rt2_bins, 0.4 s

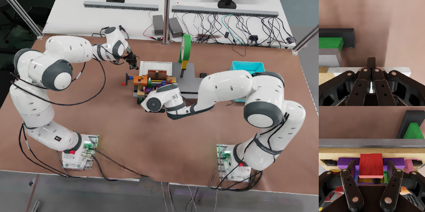R 354 27 170, 62 2 -79, -3 100 0, 64. L 567 187 145, 2 -31 -95, 100 3 1, 0. Camera -163 -22 1113, 41 2 -91, 7 -100 1

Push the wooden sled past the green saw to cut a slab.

0 128 121 128 128 128 128 69 128 123 127 128 128 128 254
